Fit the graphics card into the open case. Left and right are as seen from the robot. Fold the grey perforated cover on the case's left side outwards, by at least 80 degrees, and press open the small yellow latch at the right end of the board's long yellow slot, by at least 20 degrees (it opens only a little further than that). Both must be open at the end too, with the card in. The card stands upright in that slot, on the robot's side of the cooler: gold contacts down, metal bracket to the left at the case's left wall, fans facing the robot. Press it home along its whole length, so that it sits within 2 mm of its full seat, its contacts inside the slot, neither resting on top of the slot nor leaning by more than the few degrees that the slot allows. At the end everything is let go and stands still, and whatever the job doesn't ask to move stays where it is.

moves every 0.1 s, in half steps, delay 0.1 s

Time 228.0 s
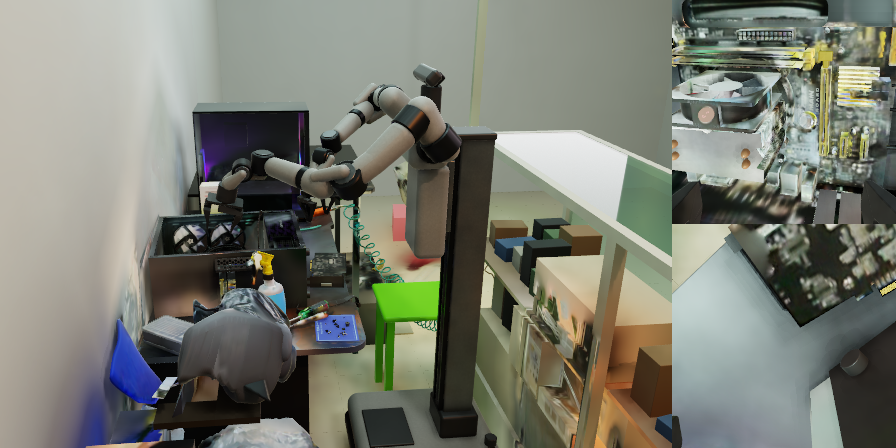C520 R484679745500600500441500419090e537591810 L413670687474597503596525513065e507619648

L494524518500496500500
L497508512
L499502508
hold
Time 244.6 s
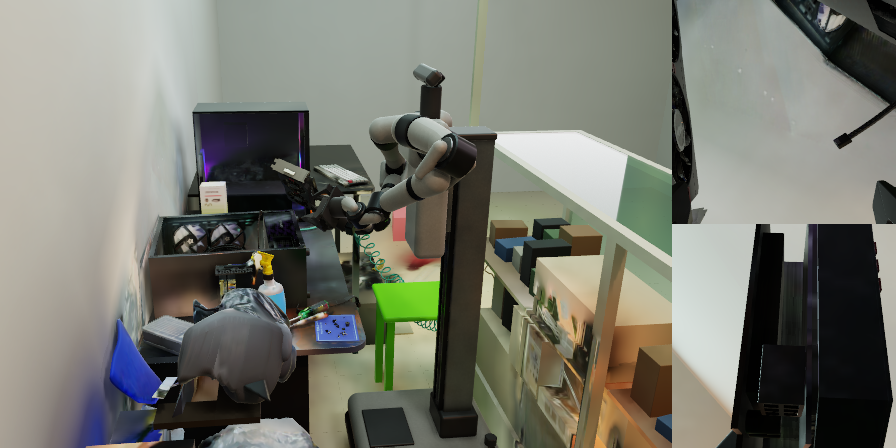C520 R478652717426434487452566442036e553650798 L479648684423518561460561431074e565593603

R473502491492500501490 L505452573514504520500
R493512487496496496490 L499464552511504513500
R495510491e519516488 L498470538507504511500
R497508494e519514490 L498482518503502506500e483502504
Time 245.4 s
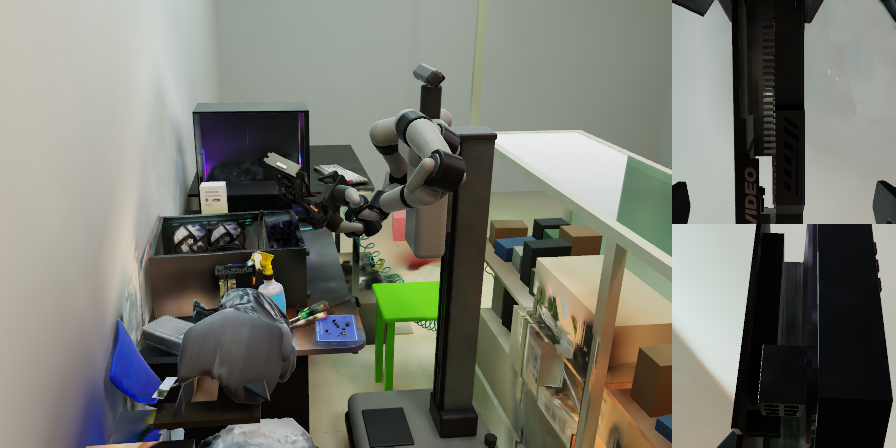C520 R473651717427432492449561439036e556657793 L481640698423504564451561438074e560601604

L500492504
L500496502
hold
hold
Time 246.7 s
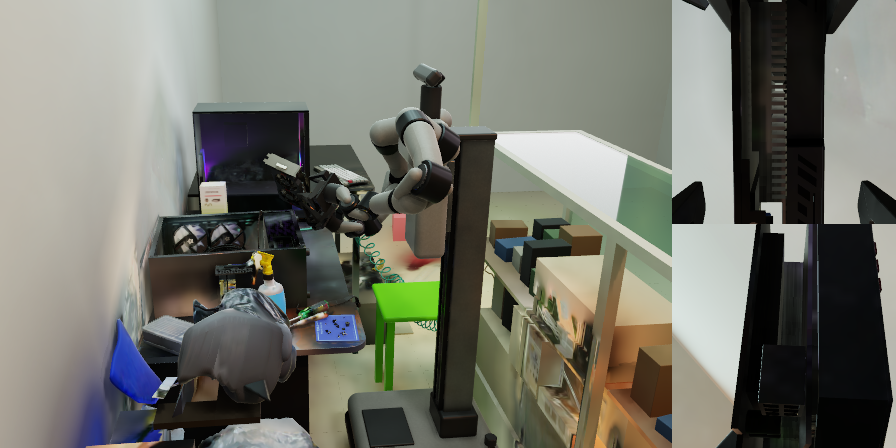C520 R473651716427432491450562439036e556657793 L474640704423502564450561439060e553608606

L478494520500500500491
L485502513
L491508505498500496460
L494504501498500498460e489490505
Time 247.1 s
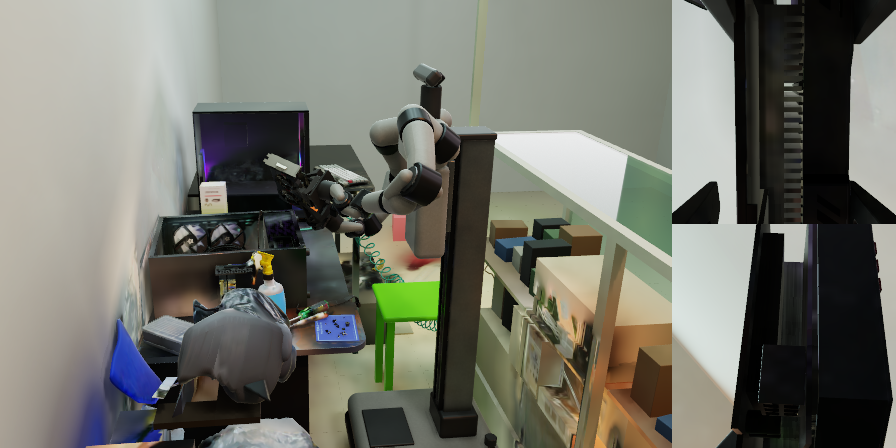C520 R473651716427432491450562439036e557657793 L470639708423501564450561439044e548609608

L500502504500502498463e492488503
L502500504500502500465
L502500502500502500465
L502500502500500498465
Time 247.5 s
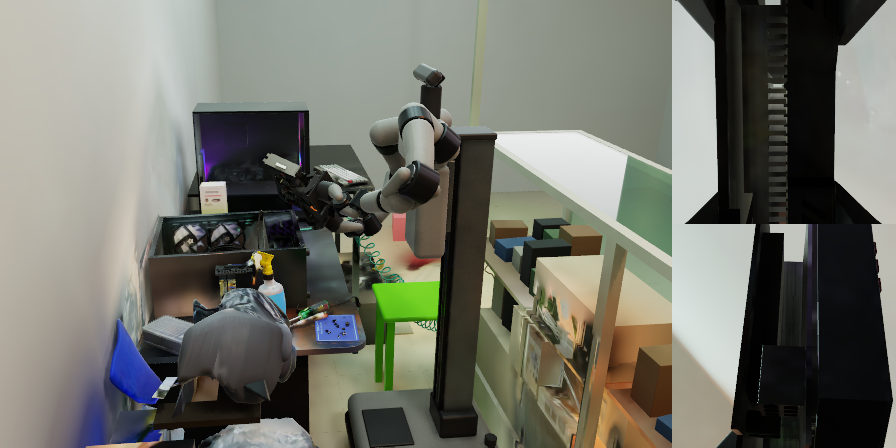C520 R473651716427433491450562439036e557657793 L469639708423502564450561438036e547608608

hold
hold
hold
hold
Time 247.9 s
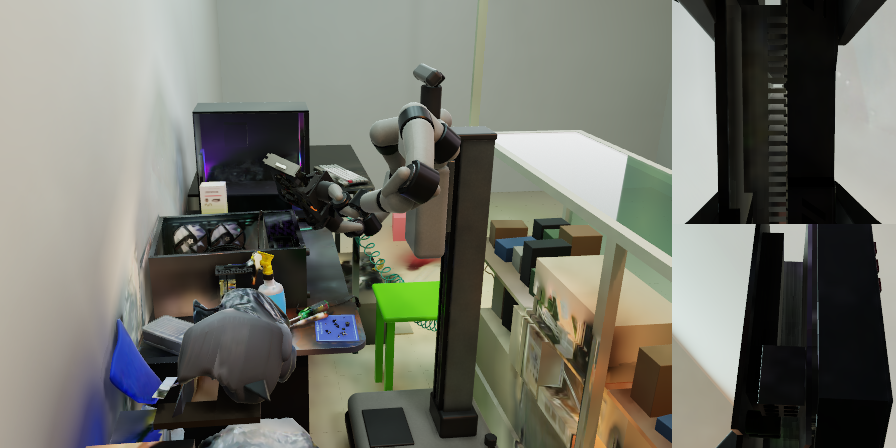C520 R473651716427433491450562439036e557657793 L469639708423502564450561438036e547608608

R502500498500500500529
R502500498500500500529
R500502500500500500527
R498508502500502498508 L498488502
R500506502 L498484502
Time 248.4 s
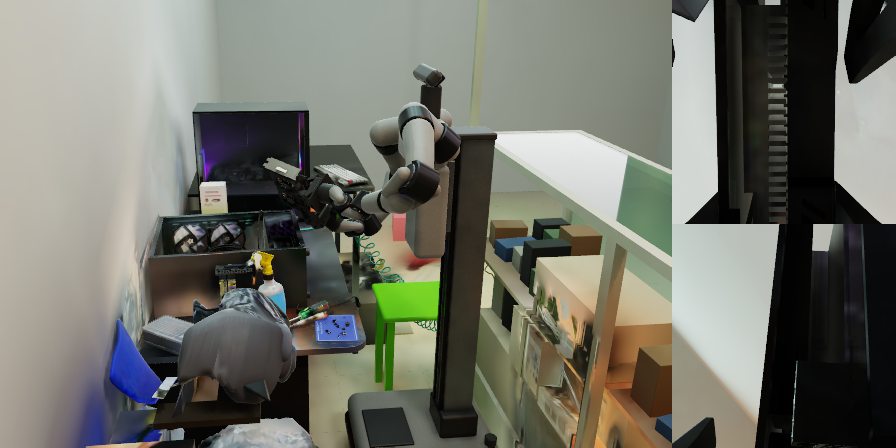C520 R473650716428431491450561439064e556657793 L470642707423505564452562438036e547608608

R500506502 L498486502
R500506500 L498490502
R500506500 L486492497502498496490
R500504500 L475492493503494490490
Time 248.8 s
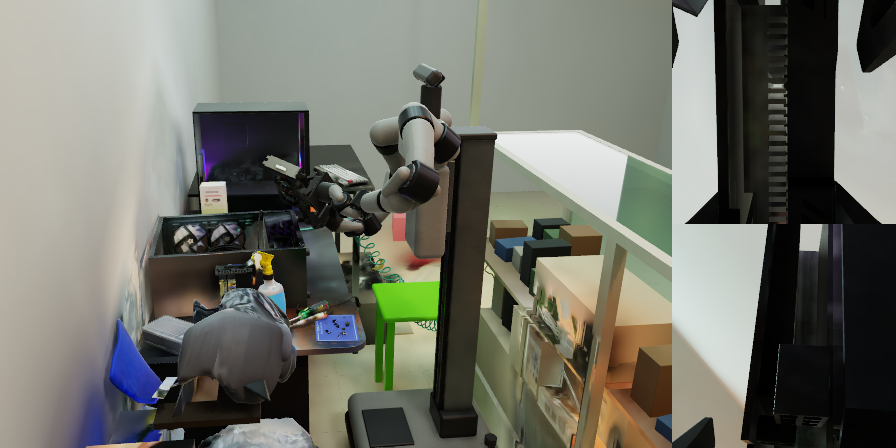C520 R473650716428431491449561439064e557657792 L469640708423504563452562438036e546608608

R506510503 L459490492504490480490
R514516503e529510493 L452490493507486473490
R522524502e537512492 L445488490510482463490
R528526501 L443488488512480457490e475470510
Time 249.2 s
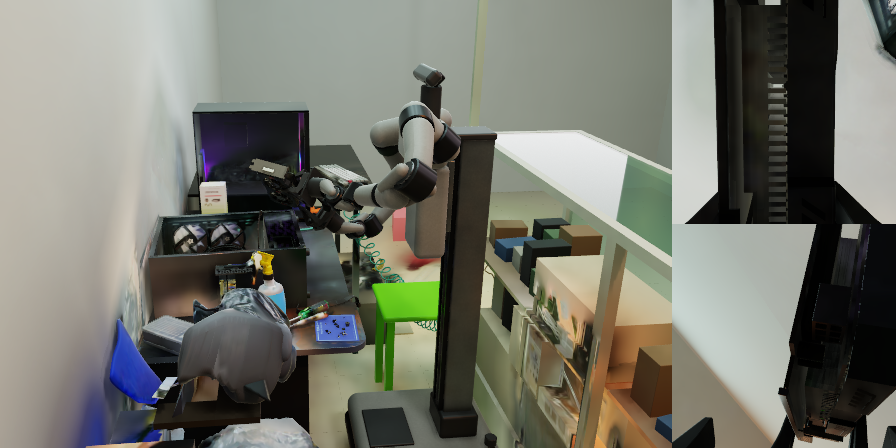C520 R475652717428431492449561439064e559657792 L460639705418513556469572438036e544607609

R522520498 L445488486513478455490e473468511
R516512500 L445486486512476457490
R510506499 L447486487512476457490
R506502497e519506494 L453492489513478453490
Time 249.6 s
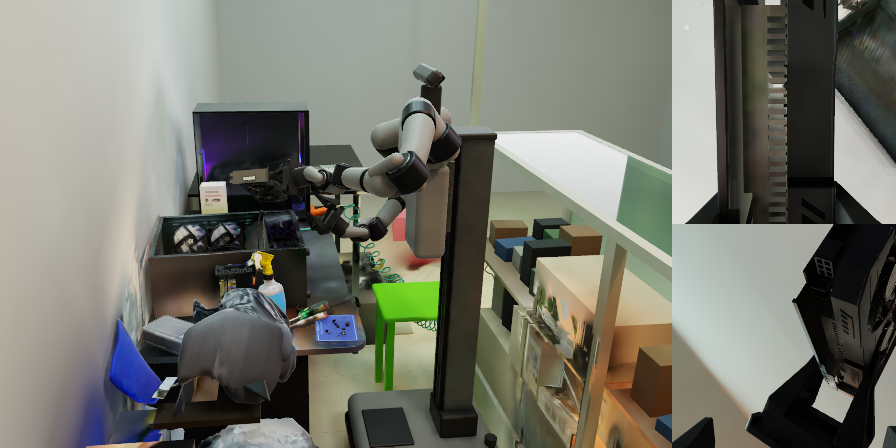C520 R478655717427432493449561439064e562659791 L449637701417535544506583444036e539603610

R504502496e521508492 L453494487513476453490
L451496483513476455490e464484520
R500498496 L451498483513476455490e461486524
R498496498 L450494481513476455490
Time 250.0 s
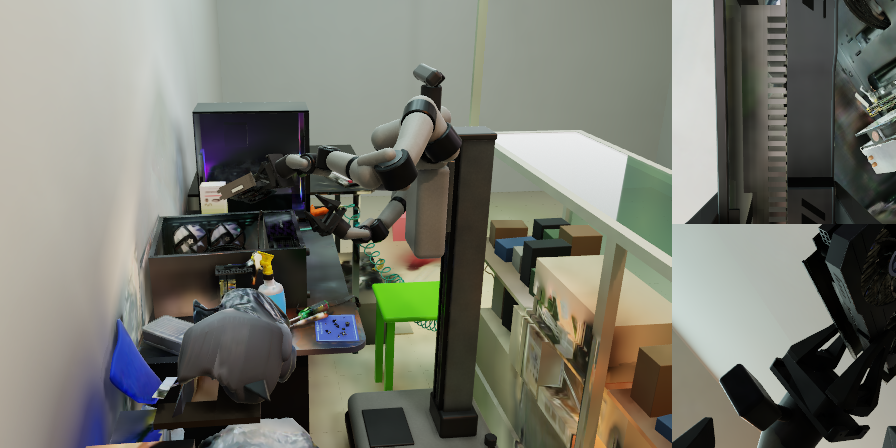C520 R479657717427432492449561439064e565659790 L440638698427559535543579457036e533602614

R500496498 L448492481513474455490
L449498483513476453490
Re515506493 L451502483515476453490
Re517506494 L451500483515476455490
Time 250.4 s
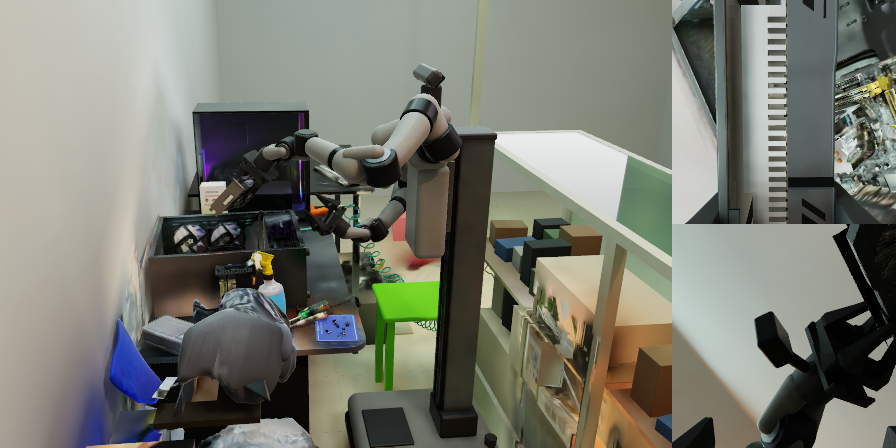C520 R479656717428432492449561439064e565660790 L431638694444578529574562475036e524602620

L453500483515476455490
L455500485515476453490
L463514486515476453490
L469528489515478453490
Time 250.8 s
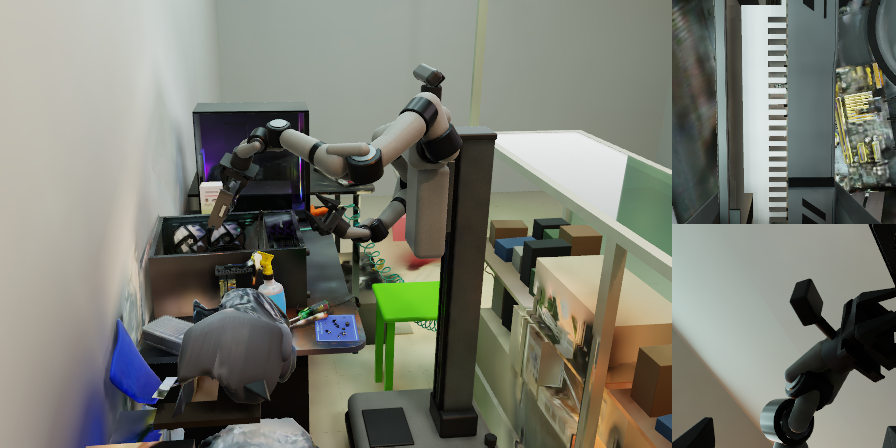C520 R479656717427432492449561439064e566660790 L422640689467590529593536496036e515603629

L483562486515478453490
L495582487517478453490
L503598492511484467490
Re513506493 L506606499508492481490
